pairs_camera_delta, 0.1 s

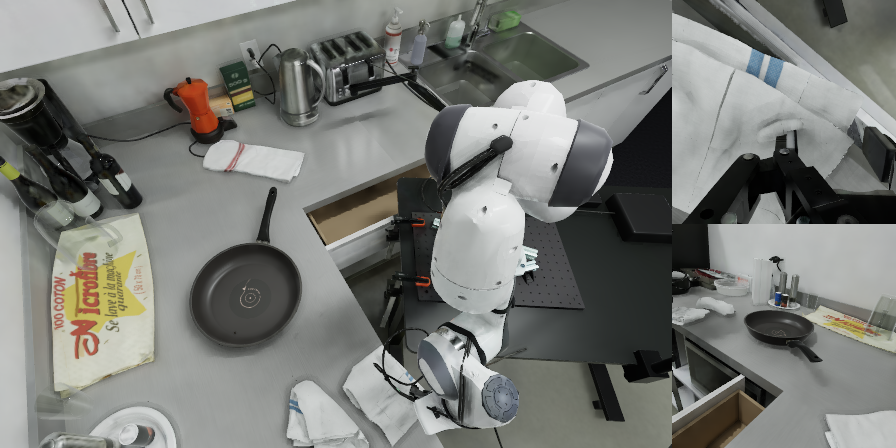R 216 442 870, -15 47 87, 90 44 -8, 49. Camera 1218, 0 -56 -83

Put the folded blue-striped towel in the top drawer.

position x=+8 y=-7 z=-14 rotation rx=+6.5 ry=-13.9 rz=+9.4 grip=+10
